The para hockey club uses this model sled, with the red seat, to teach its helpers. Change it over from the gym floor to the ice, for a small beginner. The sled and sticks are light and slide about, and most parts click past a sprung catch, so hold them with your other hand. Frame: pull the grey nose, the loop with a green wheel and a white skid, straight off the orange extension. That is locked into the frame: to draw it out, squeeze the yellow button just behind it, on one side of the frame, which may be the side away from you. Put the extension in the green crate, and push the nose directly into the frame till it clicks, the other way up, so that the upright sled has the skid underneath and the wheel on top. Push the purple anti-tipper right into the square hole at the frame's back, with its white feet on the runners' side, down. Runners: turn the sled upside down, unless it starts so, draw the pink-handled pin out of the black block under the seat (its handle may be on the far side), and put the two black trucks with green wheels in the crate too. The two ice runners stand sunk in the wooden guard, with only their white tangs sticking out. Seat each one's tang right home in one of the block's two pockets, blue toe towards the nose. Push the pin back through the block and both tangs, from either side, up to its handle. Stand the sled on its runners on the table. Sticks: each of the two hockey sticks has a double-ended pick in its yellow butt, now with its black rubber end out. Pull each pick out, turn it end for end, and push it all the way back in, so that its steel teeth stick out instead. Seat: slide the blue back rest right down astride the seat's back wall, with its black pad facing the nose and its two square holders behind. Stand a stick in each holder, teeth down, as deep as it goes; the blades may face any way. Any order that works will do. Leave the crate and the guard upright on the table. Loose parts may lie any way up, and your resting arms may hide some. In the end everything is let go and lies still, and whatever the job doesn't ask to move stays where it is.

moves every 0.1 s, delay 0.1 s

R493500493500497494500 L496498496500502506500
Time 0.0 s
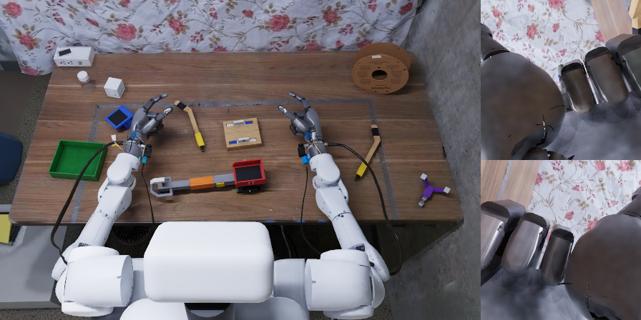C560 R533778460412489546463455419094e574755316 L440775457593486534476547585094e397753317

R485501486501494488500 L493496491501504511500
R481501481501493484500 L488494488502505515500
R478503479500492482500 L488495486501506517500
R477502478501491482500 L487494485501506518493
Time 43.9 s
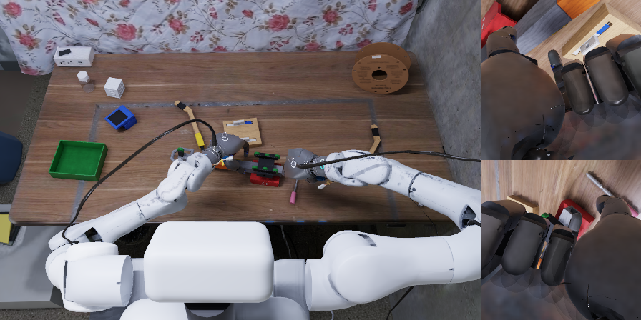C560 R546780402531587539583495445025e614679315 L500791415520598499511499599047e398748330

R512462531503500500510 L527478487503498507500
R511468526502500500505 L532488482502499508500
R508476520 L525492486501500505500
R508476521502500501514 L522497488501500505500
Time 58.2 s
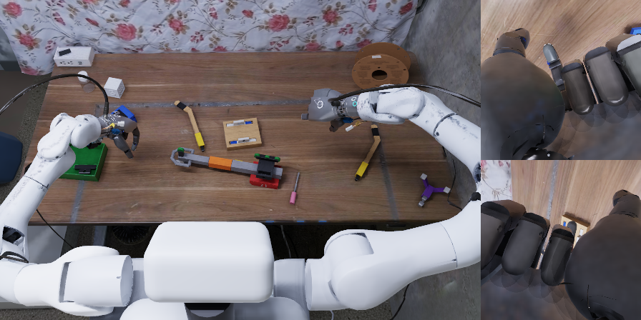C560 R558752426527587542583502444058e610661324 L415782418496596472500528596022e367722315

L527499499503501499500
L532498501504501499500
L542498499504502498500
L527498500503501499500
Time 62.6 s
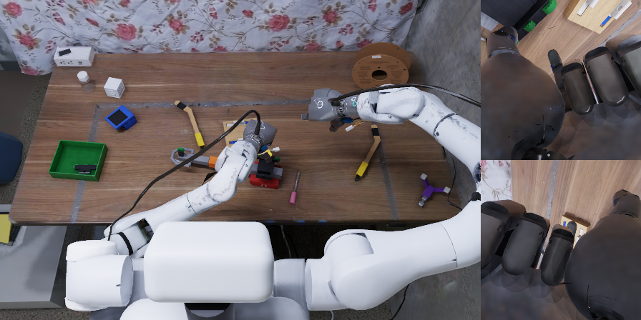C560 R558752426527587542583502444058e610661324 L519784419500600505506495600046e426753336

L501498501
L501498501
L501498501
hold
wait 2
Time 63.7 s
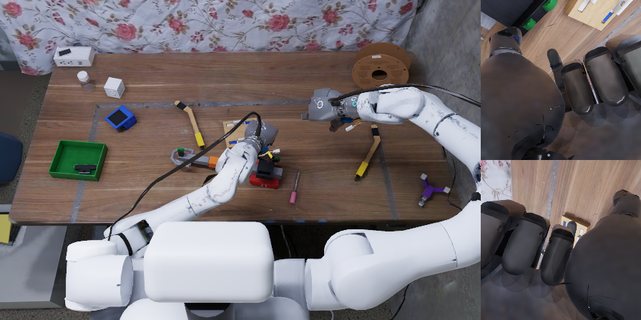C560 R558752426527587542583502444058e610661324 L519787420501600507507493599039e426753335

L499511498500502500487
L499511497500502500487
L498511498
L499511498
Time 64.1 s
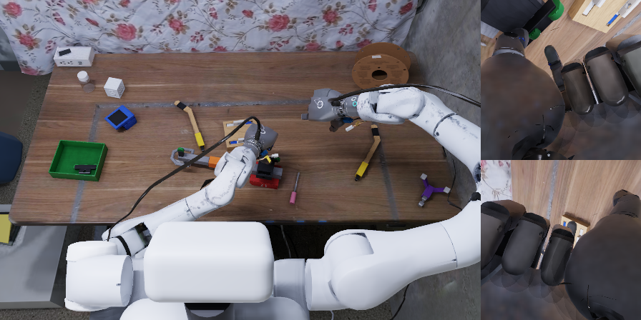C560 R558752426527587542583502444058e610661324 L519790420502600508509492599025e425754333

L499511498
L500511497499502501500
L500508497499502501475
L499506499500500500475
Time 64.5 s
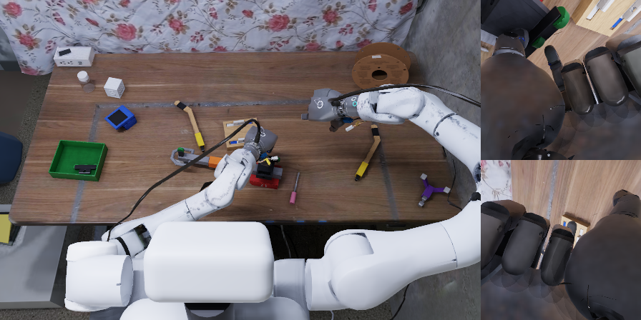C560 R558752426527587542583502444058e610661324 L520793419501600507511493599011e424755333

L499503500500500500491
L499503499499500500491
L499503498499500500491
L499503498
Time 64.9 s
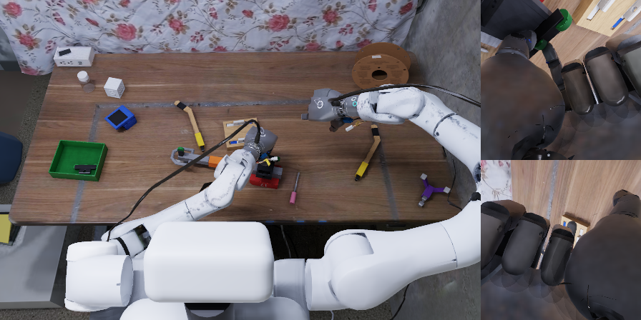C560 R558752426527587542583502444058e610661324 L520793419502600508511492599011e424754333

L499503498
L499503499
L499503499
L499503499
L499503499
L499503499
L498486499
L497469499
L483461505
L470462510503499499491
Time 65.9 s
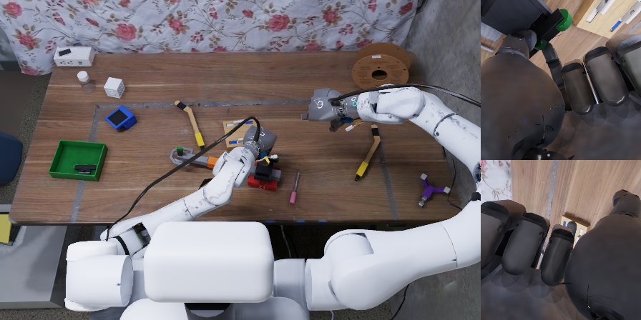C560 R558752426527587542583502444058e610661324 L517786418501600505511495599011e421753334

L461477510
L463485509
L463490508502498499491
L476492506
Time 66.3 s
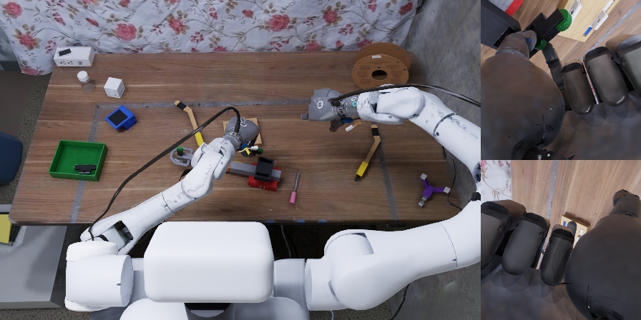C560 R558752426527587542583502444058e610661324 L501781421501600506509494599011e410752333

L477492505
L471492505
L462491509501498500491
L475492507
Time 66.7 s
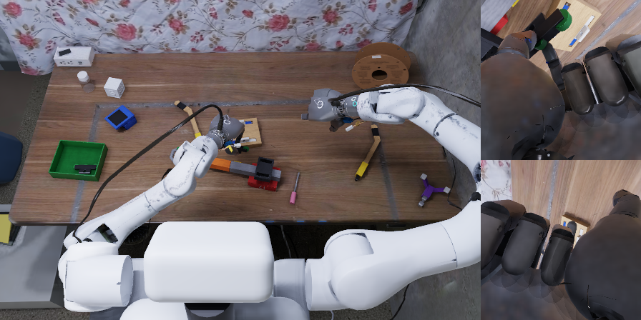C560 R558752426527587542583502444058e610661324 L490780422501600506508494600011e402750330

L476492506
L471492505
L461491508
L474492507
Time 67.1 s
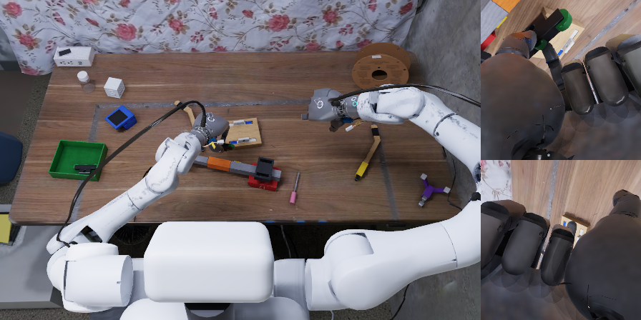C560 R558752426527587542583502444058e610661324 L479778423501600505508495600011e393747327

L475493507502498500491
L471494505
L462493507
L474493506
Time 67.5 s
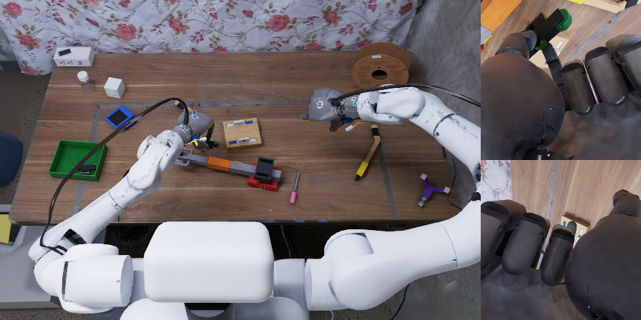C560 R558752426527587542583502444058e610661324 L467778425502600505507495600011e386743323

L474494507502498501491
L471496505
L462496507
L473496506
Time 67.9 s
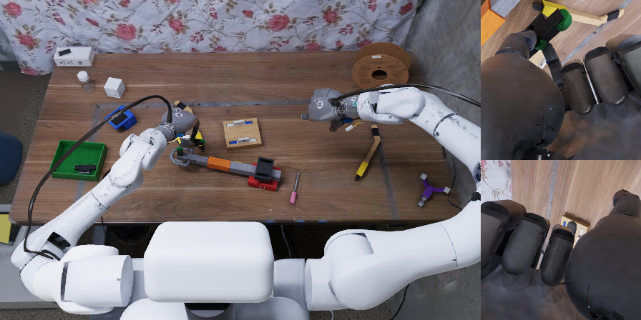C560 R558752426527587542583502444058e610661324 L456777426501600506506494600011e379739319

L473497507501498500491
L470499506
L460499508
L472498506
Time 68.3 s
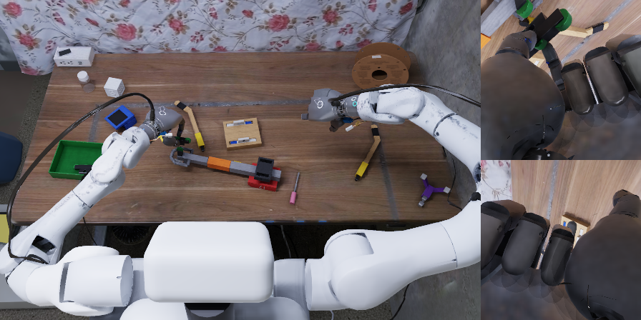C560 R558752426527587542583502444058e610661324 L444777428502600506505494600011e374734315

L473499506502498501491
L470501505
L462502506
L473500505
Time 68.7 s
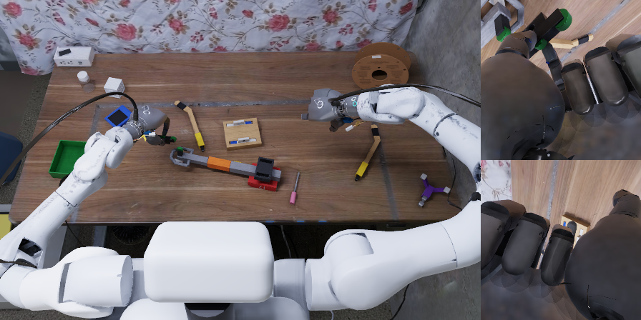C560 R558752426527587542583502444058e610661324 L433778429502600506504494600011e369729312

L473501506501498501491
L470503505
L462504506
L474502505
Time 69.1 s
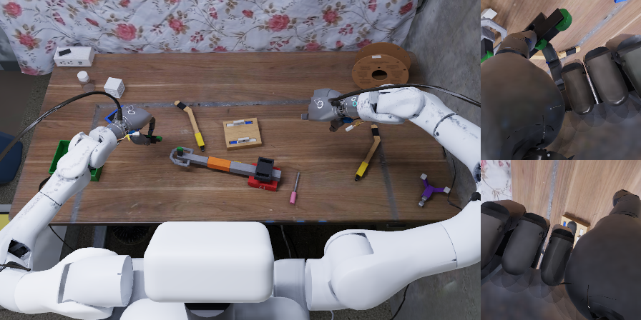C560 R558752426527587542583502444058e610661324 L421780431501600507503493600011e367725309

L474503505500498500491
L471504505
L462506507
L475503505
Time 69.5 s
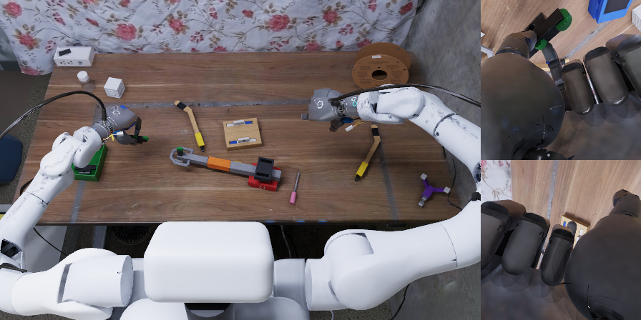C560 R558752426527587542583502444058e610661324 L409782432502600506501494600011e365722308

L475504505
L471505506501499500491
L462506507e502503500
L476502506e503506500
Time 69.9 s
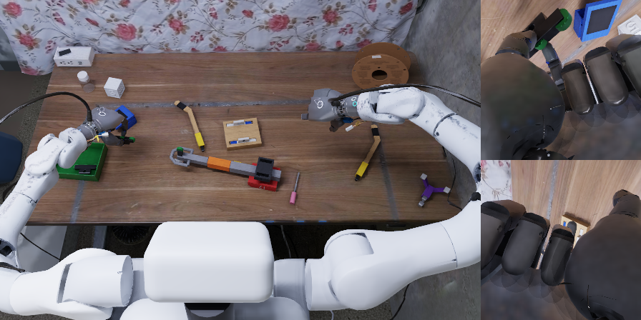C560 R558752426527587542583502444058e610661324 L398786433501600506501494600011e364721308

L477502507
L472503507501499500491
L463506508
L476503506
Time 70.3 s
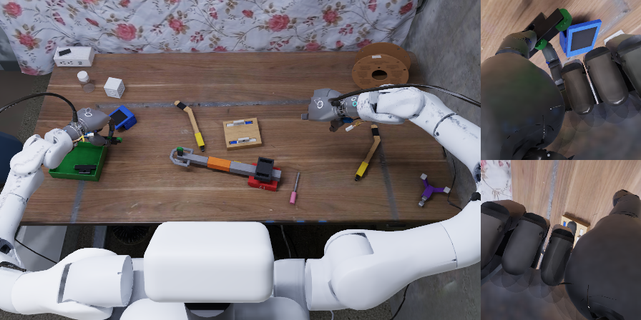C560 R558752426527587542583502444058e610661324 L387789435501600506499494600011e365722309

L476503506501499500491
L472504507
L464507508501498500491
L478503507
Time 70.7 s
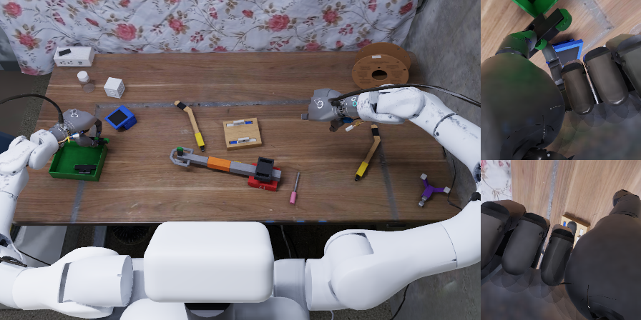C560 R558752426527587542583502444058e610661324 L375791436501600506498494600011e366721313

L485508506
L487513506
L486514505
L492507505
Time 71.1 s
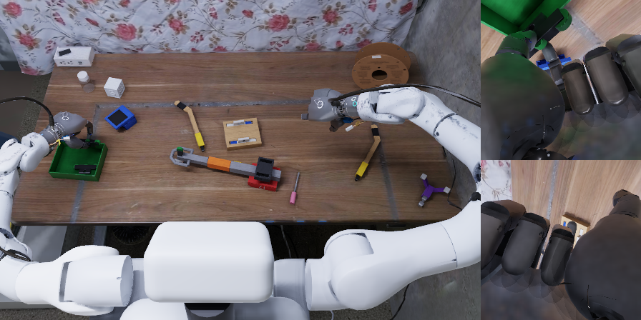C560 R558752426527587542583502444058e610661324 L368797437501600506497494600011e367722317

L498506505
L501508504
L502508503
L502506503
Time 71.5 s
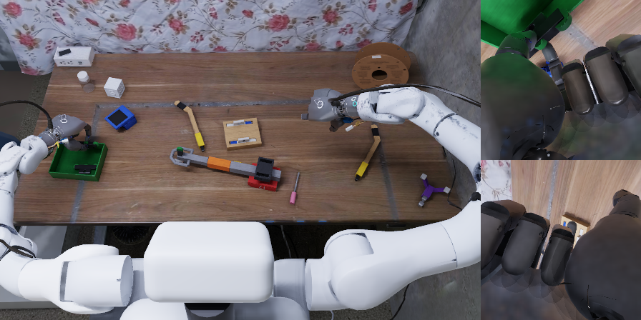C560 R558752426527587542583502444058e610661324 L367801437501600506497494600011e369724320

L502505503
L502505503
L502505503
L502504503
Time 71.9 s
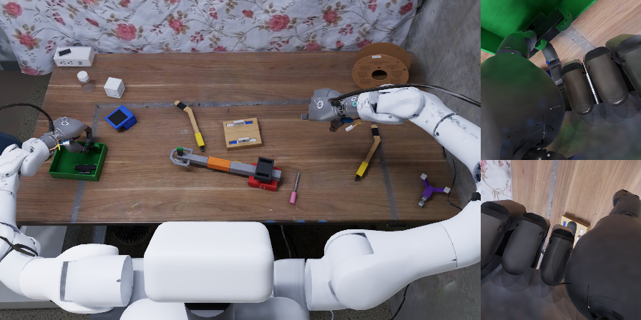C560 R558752426527587542583502444058e610661324 L366803437501600506497494600011e369725321

L502502503501500500516
L502499503501500500516
L502498503501500500510
L503498503
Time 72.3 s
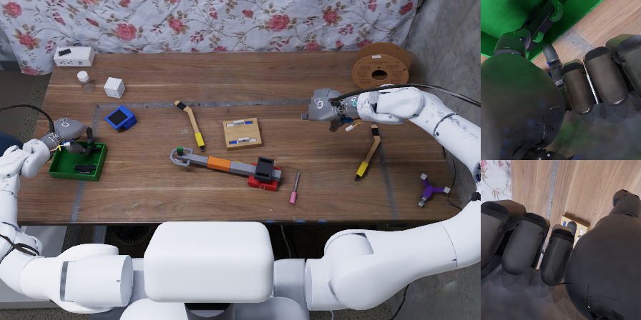C560 R558752426527587542583502444058e610661324 L366804437501600506497494600022e370725321

L503498503
L503498503
L502499502
hold
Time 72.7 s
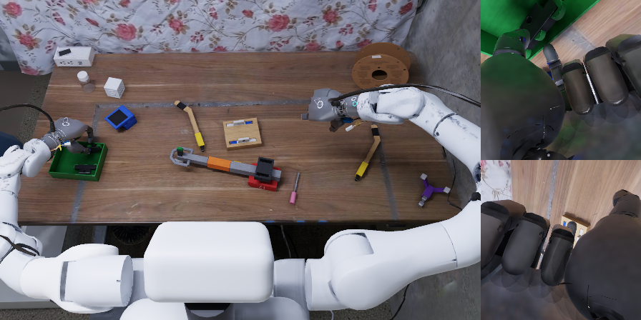C560 R558752426527587542583502444058e609661324 L367804438501600507497493600022e370725321

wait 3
R487504506498503504500 L501487500
R474508512496507508500 L501474500
R476509511496506507500 L499475499
R476510510496505507500 L503478496
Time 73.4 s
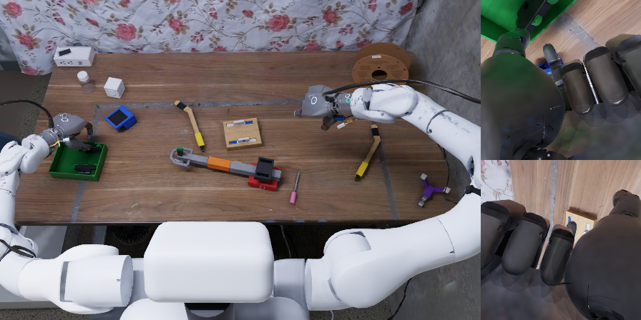C560 R550754430522590537578506438058e607661329 L367796438501600508497492600022e368723318

R472511513495507508500 L508478492
R470511513495507508500 L510476492499501501500
R471513512495507508500 L515478489498501501511
R472514512495508509500 L522478487498501501511
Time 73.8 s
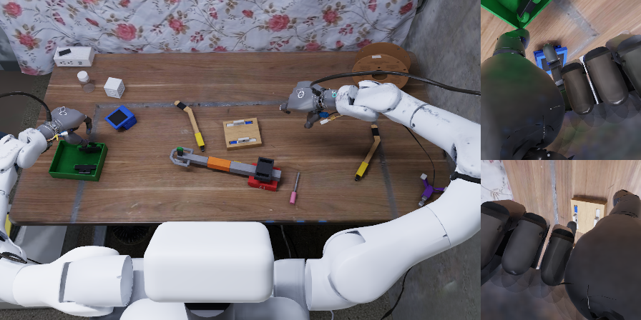C560 R539758435514595528570511430058e603663338 L372786436501600507496493600028e365719312

R473514510495507509500 L523481485498501501505
R475514509495507509500 L524482484498501501508e498501480
R475514510495507509500 L525482483498501501508e500507481
R476514509495507508500 L527480486499501499505
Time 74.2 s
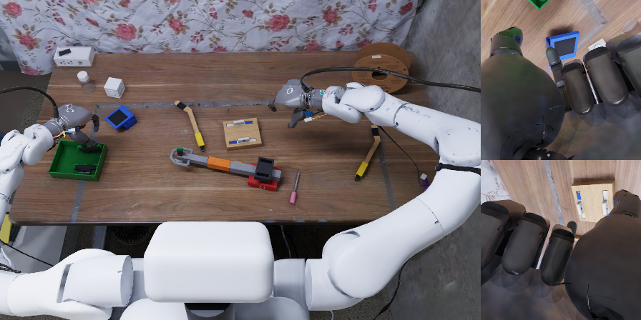C560 R529764439504598520560514421058e599666345 L382778430500600504497496600038e362717306

R478516508495507508500 L527479487499501499509
R478517508495508509500 L527480486499501500508
R480517507495508509500 L526481486e502508488
R481517506495507509500e494521510 L526481485499501501508e503511490
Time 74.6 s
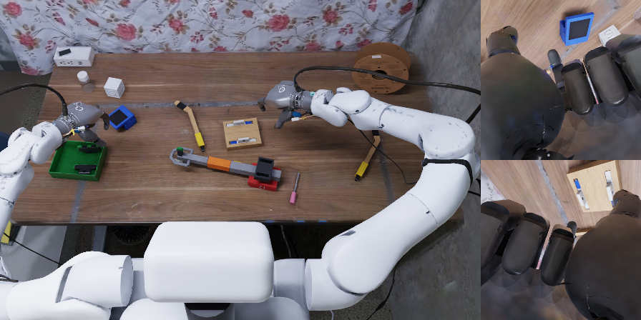C560 R520770442493599513549515414058e596672350 L392770425500600502498498600045e362718300

R482518506495507509500 L528479486499500500508
R483518505495507509500 L527479487
R482522504494509511500 L527480487499501500506
R481526505493511512500 L527481486498501500506
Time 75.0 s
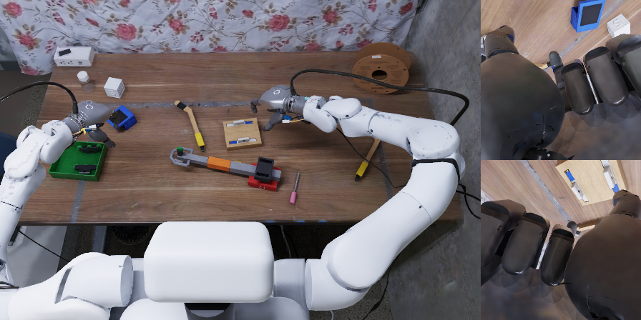C560 R513777445480598508537515408058e593681354 L403762420500600501498499600055e363720298

R483531502492511513495 L517488492
R485531500492510513495 L506496497
R492521499495506508500 L500502498
R493518498496505506500 L500502498
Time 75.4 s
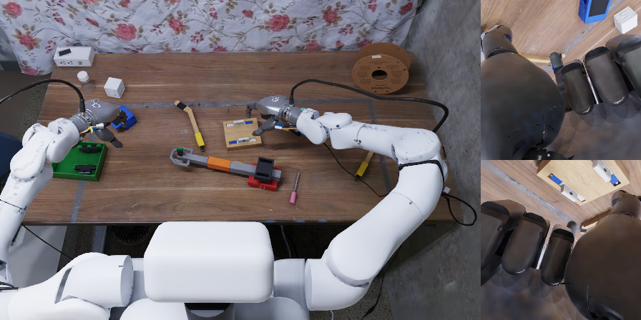C560 R508788445466594502522510403056e590690356 L407759418500600501499499600057e363719297

R493515501496507508500 L500502499
R494519498495506507500 Le502505501
R496515498496504505500 Le502505501
R495510499498503505500
